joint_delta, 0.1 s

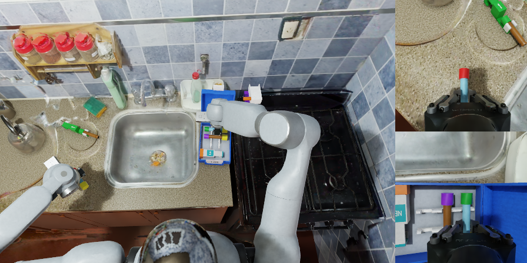R joints 55 82 -122 87 82 -30 -24, 567 -126 21, 24 -3 -97, 97 -10 24, 16. L joints 43 21 15 -125 -153 11 -55, 348 485 53, 30 25 -92, 64 -77 0, 15. Camera 21 -42 1143, 43 1 -90, -3 -100 -2

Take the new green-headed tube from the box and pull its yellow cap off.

R519496501511500497490484 L489509480490492529496485
